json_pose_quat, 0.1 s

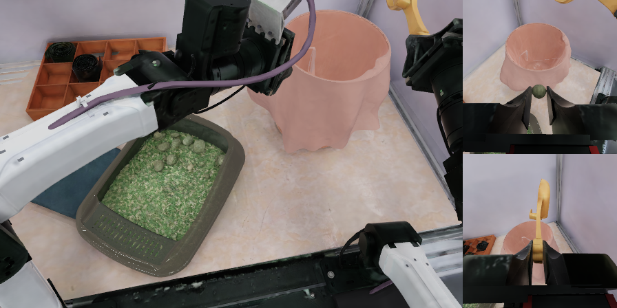R 236 -349 384, 97 -22 9, -20 -96 -18, 15. L 295 -159 317, 52 -80 -29, -84 -55 2, 26. Camera -113 4 716, 52 -10 -85, -19 -98 0
{"right": {"position": [0.236, -0.349, 0.384], "rotation": [0.016, 0.660, -0.133, 0.739], "gripper": 0.015}, "left": {"position": [0.295, -0.159, 0.317], "rotation": [0.292, 0.710, -0.375, 0.519], "gripper": 0.026}}

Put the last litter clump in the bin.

{"right": {"rotation": [0.016, 0.660, -0.134, 0.739], "gripper": 0.000}, "left": {"position": [0.335, -0.216, 0.318], "rotation": [0.304, 0.686, -0.376, 0.544], "gripper": 0.000}}
